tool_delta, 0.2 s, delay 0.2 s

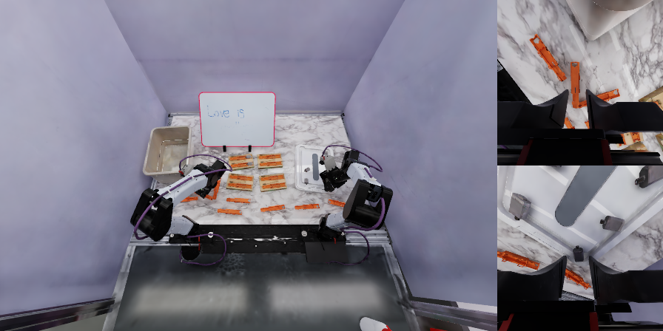R 412 921 403, -17 95 25, 84 1 54, 49. L -230 894 372, -52 80 28, 47 0 88, 39. Camera 957, 0 87 49, 100 0 0

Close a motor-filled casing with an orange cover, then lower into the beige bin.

R513500498503508491501 L484496519501499500501
